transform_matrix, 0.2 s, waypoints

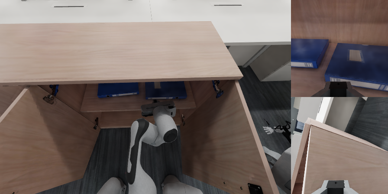R 224 -415 836, 82 29 -49, -37 -39 -84, 0. L 537 -92 603, 85 13 -51, 15 -99 0, 0. Camera 221 -11 1248, 48 -3 -88, -4 -100 1
right matrix: 0.434 -0.371 0.821 0.224 -0.876 -0.388 0.288 -0.415 0.211 -0.844 -0.493 0.836; gripper: 0.000
left matrix: 0.504 0.149 0.851 0.537 0.075 -0.989 0.129 -0.092 0.860 -0.001 -0.510 0.603; gripper: 0.000

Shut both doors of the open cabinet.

right matrix: 0.434 -0.371 0.821 0.224 -0.876 -0.387 0.288 -0.415 0.211 -0.844 -0.493 0.836
left matrix: 0.502 0.165 0.849 0.518 0.076 -0.986 0.146 -0.055 0.862 -0.009 -0.508 0.637
